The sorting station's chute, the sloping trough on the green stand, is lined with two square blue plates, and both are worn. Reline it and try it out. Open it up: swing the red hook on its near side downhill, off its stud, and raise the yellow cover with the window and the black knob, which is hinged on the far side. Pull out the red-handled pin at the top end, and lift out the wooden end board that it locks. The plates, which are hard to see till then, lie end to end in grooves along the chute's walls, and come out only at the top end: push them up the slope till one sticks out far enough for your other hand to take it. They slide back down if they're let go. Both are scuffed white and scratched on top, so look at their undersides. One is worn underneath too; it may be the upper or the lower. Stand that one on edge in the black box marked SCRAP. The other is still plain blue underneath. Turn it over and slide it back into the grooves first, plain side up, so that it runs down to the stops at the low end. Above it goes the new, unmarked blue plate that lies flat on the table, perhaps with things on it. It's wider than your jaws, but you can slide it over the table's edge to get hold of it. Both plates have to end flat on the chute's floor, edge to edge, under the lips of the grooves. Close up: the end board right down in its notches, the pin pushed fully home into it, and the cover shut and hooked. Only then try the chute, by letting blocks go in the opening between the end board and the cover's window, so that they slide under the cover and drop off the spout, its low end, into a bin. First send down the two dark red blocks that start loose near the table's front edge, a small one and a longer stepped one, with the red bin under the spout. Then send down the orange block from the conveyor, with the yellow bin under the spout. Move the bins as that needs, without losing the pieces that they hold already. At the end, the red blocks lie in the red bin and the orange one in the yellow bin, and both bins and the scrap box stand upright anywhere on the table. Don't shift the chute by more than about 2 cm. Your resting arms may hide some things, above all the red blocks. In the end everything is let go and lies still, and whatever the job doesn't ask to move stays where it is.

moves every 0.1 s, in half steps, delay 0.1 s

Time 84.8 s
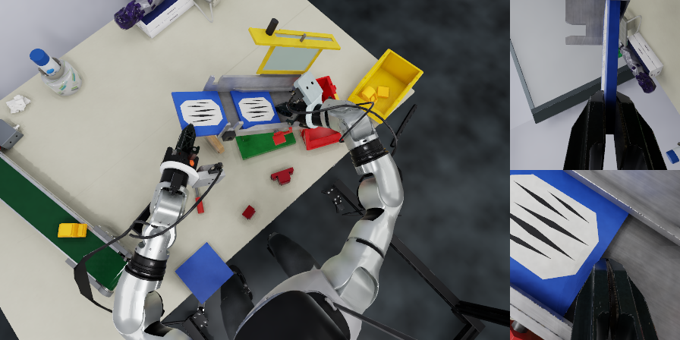C575 R513675338424550541560530574000e560648280 L464648314512523596456589484006e448648227

L460482483498498493495
L471488482498500493495
L463500467491494485495
L458514453486490479495
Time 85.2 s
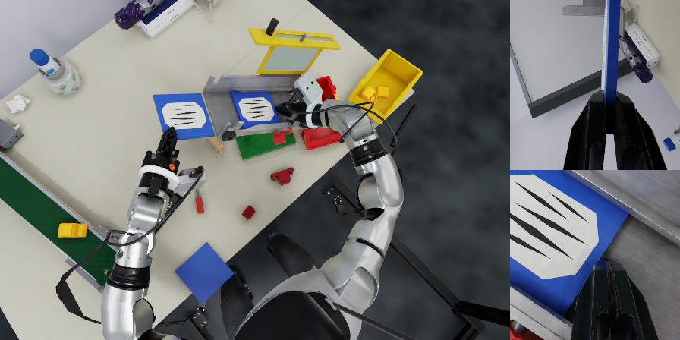C575 R513675338424550541560530574000e560648280 L457646311511526596459589481006e445646222

L460524442481486469495
L464524440479484465495
L480512458487490474495
L482512459486490473495
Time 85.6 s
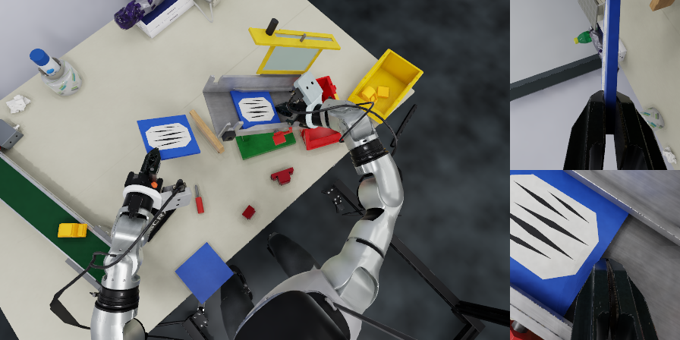C575 R513675338424550541560530574000e560648280 L449652301507536593476591466006e442647214

L477518455481486469495
L471524450477480465495
L478520454475480464495
L484518459475480464495
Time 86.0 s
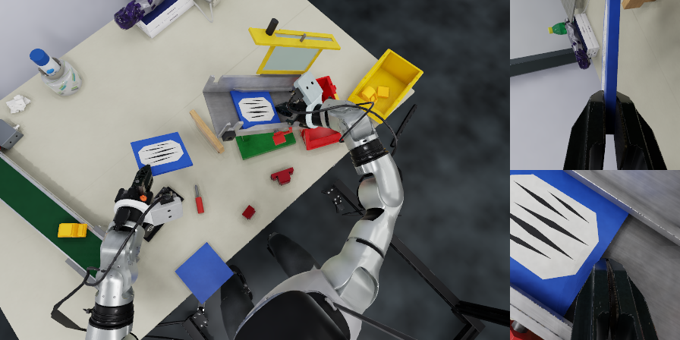C575 R513675338424550541560530574000e560648280 L445656293505547588495588453006e441647209

L485518462475480464495
L487518466475478464495
L488516467475478464495
L490516468472476464495
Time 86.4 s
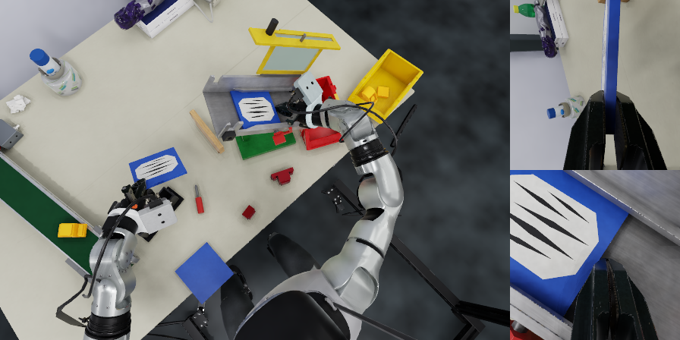C575 R513675338424550541560530574000e560648280 L443660287504560580519578440006e441646206

L488512470474476466495
L488512470474476466495
L488514470474476466495
L484514469473474467495
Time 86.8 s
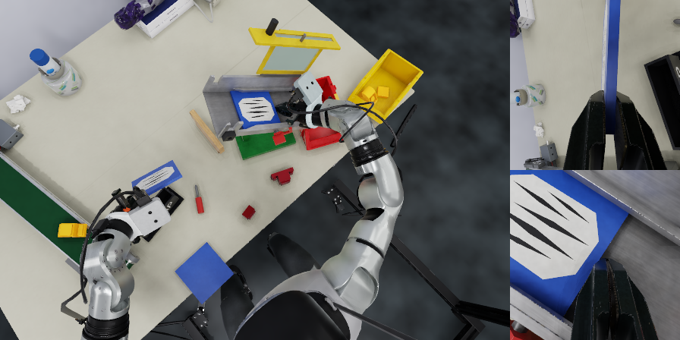C575 R513675338424550541560530574000e560648280 L442662282507571570542561433006e441645207

L482514468474474469495
L481516466473472467495
L482518465473474467495
L479518465473474470495
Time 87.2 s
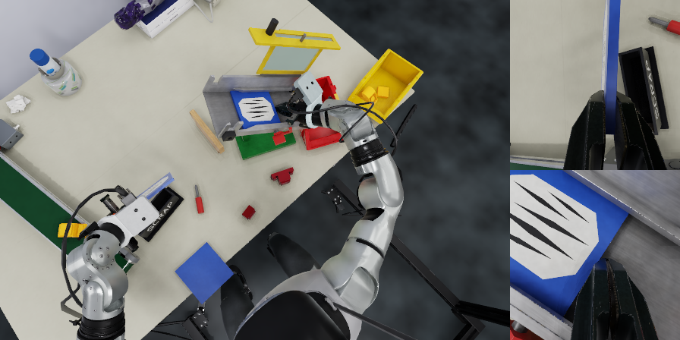C575 R513675338424550541560530574000e560648280 L440664277511580559561541433006e441643208

L481518469477478474495
L483514473482480478495
L486512479485484483495
L488508480489488486495
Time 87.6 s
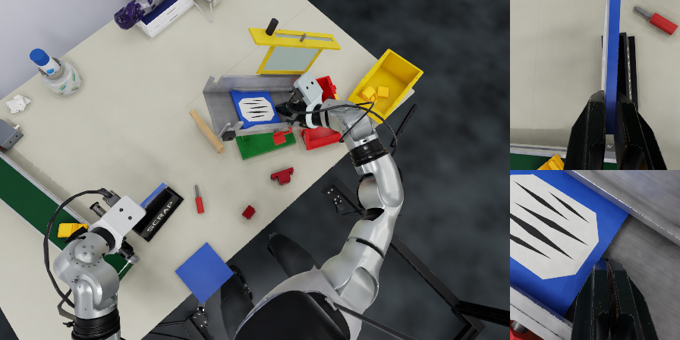C575 R513675338424550541560530574000e560648280 L437667272516584551573525436006e441641208

L488508483489490486495
L488508483490490487495
L490506484489488488495
L493506487490492490495
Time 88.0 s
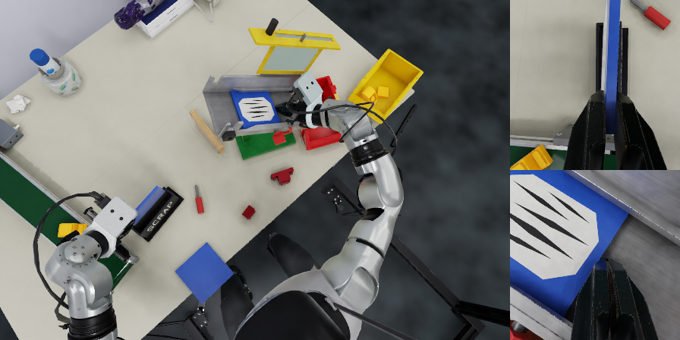C575 R513675338424550541560530574000e560648280 L436668270519586547578515439006e441641208

L495502491495494493495
L497502495e499490494
Le499490494
hold
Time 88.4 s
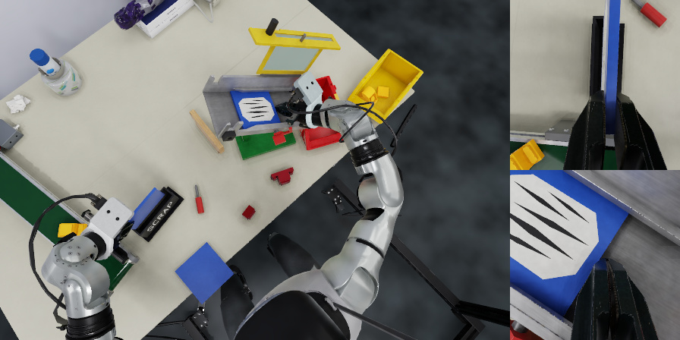C575 R513675338424550541560530574000e560648280 L435668269520587545580512441006e441640208

hold
hold
hold
hold
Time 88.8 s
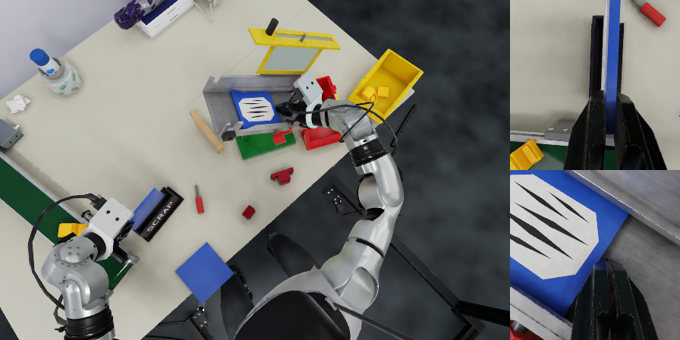C575 R513675338424550541560530574000e560648280 L435669269521587545580512441006e440639208

hold
hold
hold
R487492494501494498500 L504494495509490492495
R470484489501488496500 L505488491520480482495
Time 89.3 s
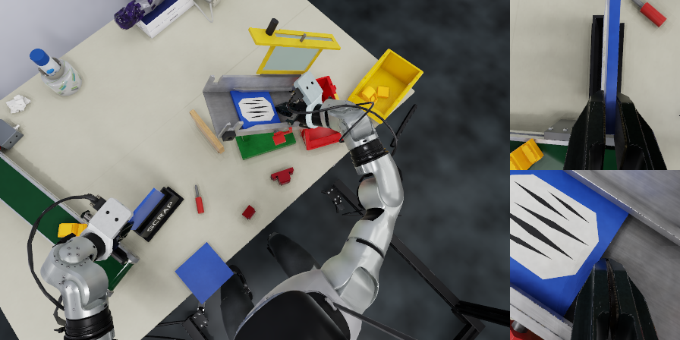C575 R513675337424550541560530574000e559648280 L435669268521586547581512443006e440640206

R459478484501482496500 L510484488526476475495
R460478486501480493500 L513478487528476472495
R463480488504484493500 L514474486530476473495
R466482491505486494500 L513474484530474473495
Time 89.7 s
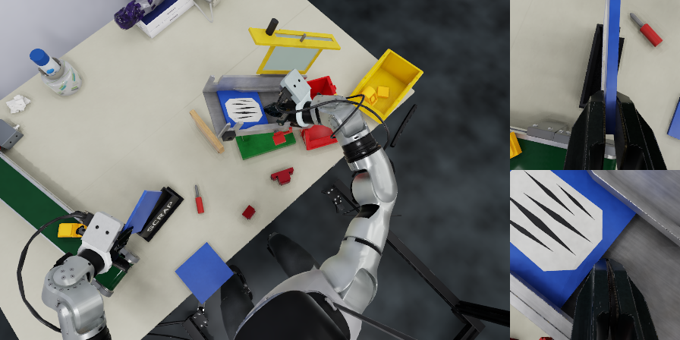C575 R504670334420552531550530581000e556646282 L435667265524575562591505459006e441644198

R465482489505488497500 L512474482530474473495
R459478487507486501500 L512474479530476473495
R459478487507486501500 L511472473531476474495
R459478487510486500500 L508472471531476474495
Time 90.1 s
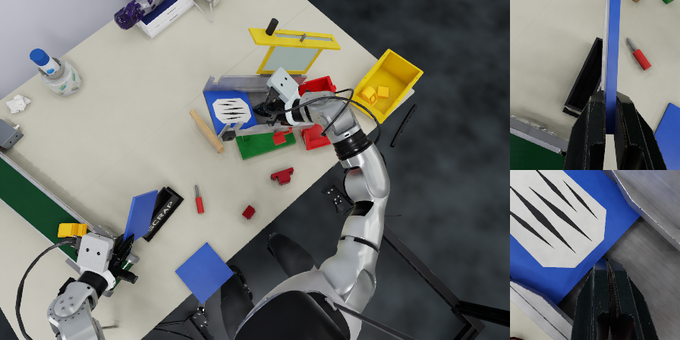C575 R498667332418551526544527585000e552644284 L437666261524560576597494475006e443650189

R463480488508488499500 L509472466531476474495
R468484489507490501500 L509474466531476474495
R479490494504492501500 L510476459530476476495
R491494498 L508478455530474476495
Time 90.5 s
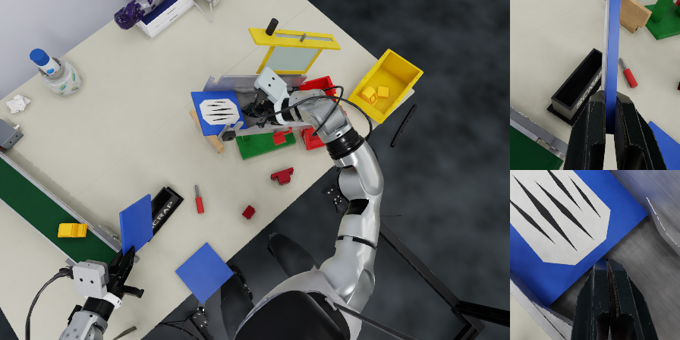C575 R492664330417550523539524589000e550644285 L438664254519542589597480489006e450658180

R496498499 L508484449527476476495
L507488447527476476495
R497498500 L508494442526476475495
L509498438527478473495
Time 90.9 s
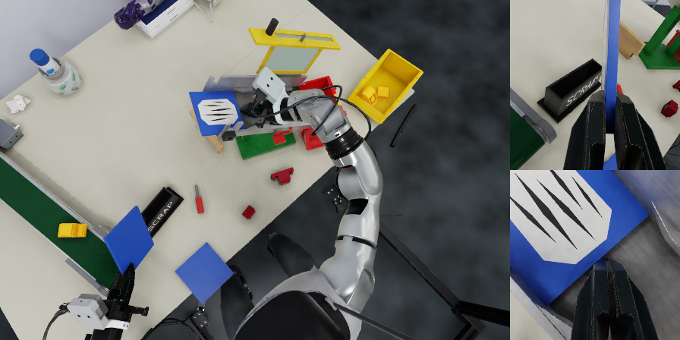C575 R492664330416550522538524589000e550643285 L439663245508524597594465501006e460668173

L509504435524478473495
L513506433524480473495
L514506432524480473495
L514510429524482471495
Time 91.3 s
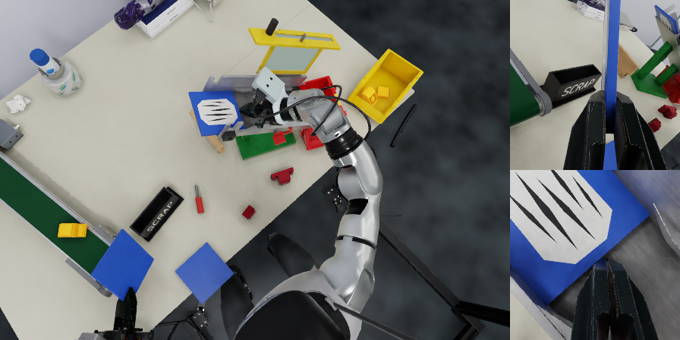C575 R492664330416550522538524590000e549643285 L439665233495509600585447509006e475674168

L514516426524482471495
L512520425524482468495
L511526424521482468495e572486481
L511530424519482467495e564482482
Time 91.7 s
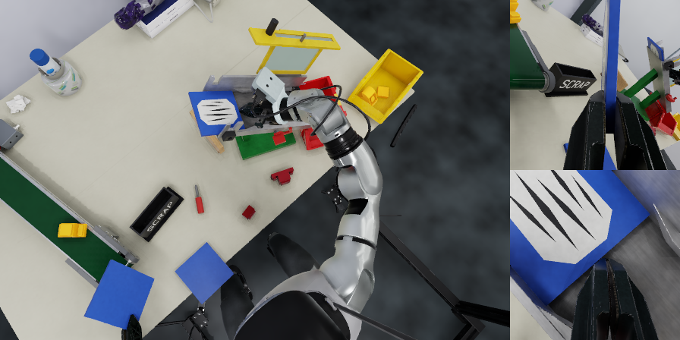C575 R492664330416550522538524590000e549643285 L440668220482496598572431510006e487675166

L510520449513490477495
L511522452515490476495
L513530443516488471495
L512528453512490476495
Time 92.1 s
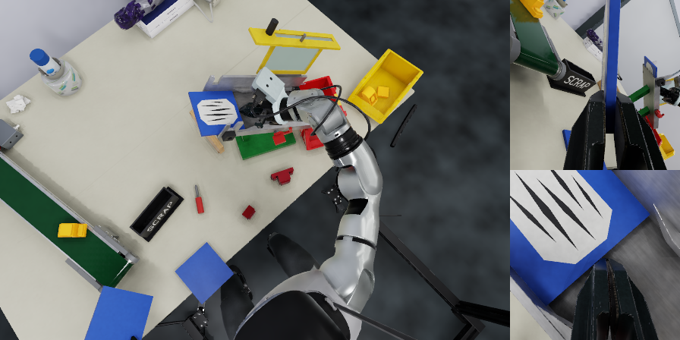C575 R492664330416550522538524590000e549643285 L440672210472489595559420509006e494673165

L510534456510490475495
L509542451512488469495
L509558445513482459495
L509562451513482456495
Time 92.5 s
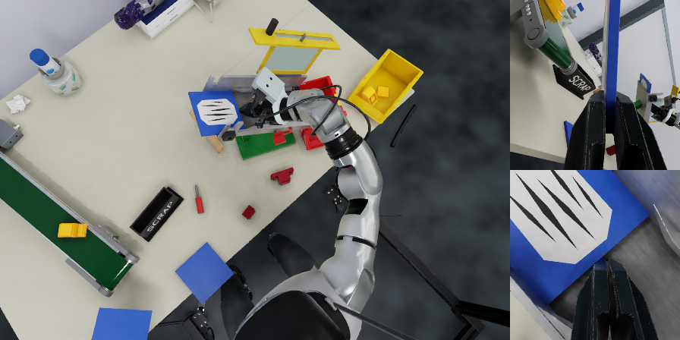C575 R492664330416550522538524590000e549643285 L439679202461486591545411506006e497673165

L508562465513484456495
L506562477510484456495
L505562497510484456495
L504558508510484456495
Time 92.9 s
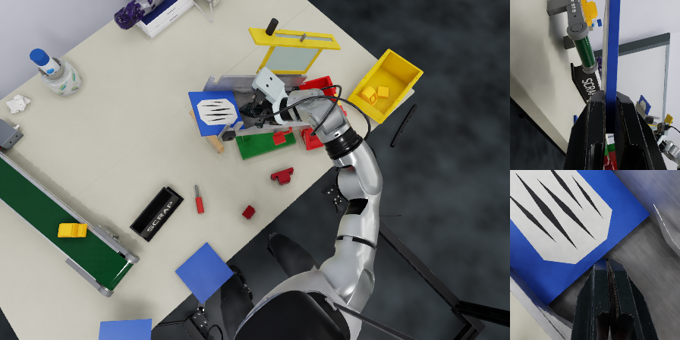C575 R492664330416550522538524590000e549643285 L438690198448492585521402503006e498675167

L504552521508488462495
L504544524507490467495
L505530519503494477495
L508526509503498487495
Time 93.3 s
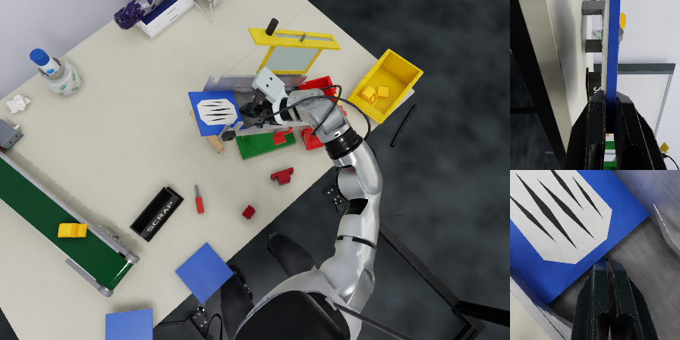C575 R492664330416550522538524590000e549643285 L437698203441499581502400500006e499678171

L509524502501500493495
L510528500
L510524500
L510520500
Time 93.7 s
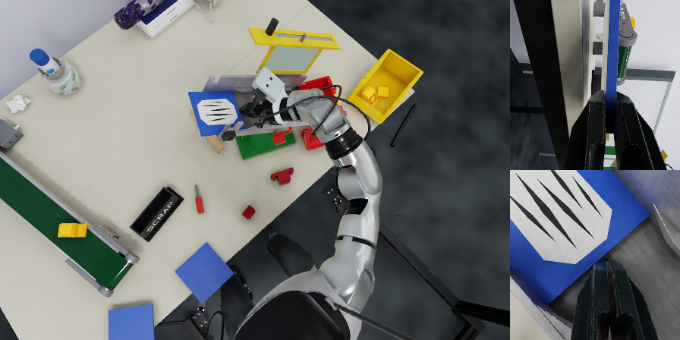C575 R492664330416550522538524590000e549643285 L437702204440499580499400498006e498679173

L510518500
L509518502
L507518501
L508514499
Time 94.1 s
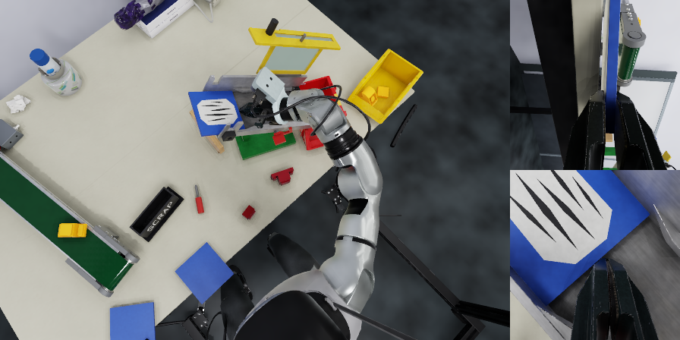C575 R492664330416550522538524590000e549643285 L436705205440499580499400498006e496680173

L513510497
L513508497
L515506497
L515506497
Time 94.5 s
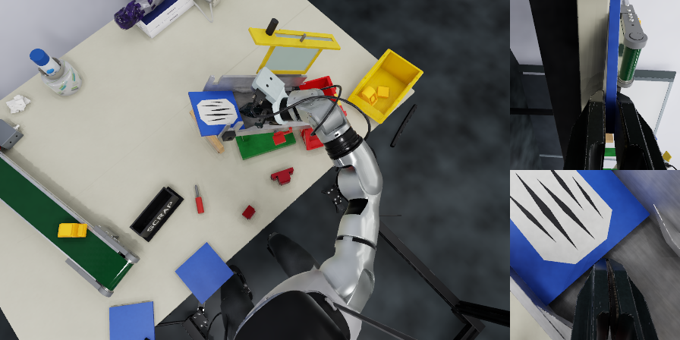C575 R492664330416550522538524590000e549643285 L436705205440498580500400498006e496680173

L515506497
L511506499
L508506499
L506506499
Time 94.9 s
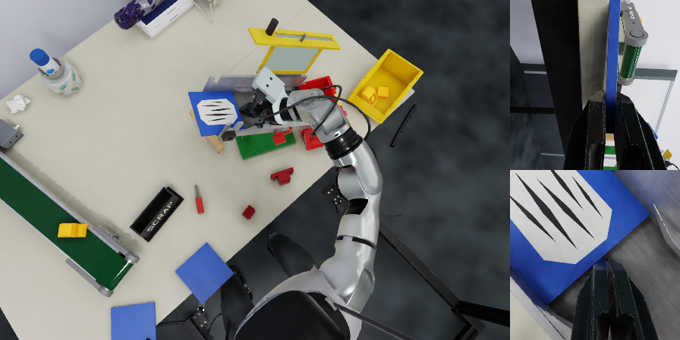C575 R492664330416550522538524590000e549643285 L437705204441499580500400498006e496680173

L504504498
L501504498
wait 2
L501502498500500500525
L501502498500500500525
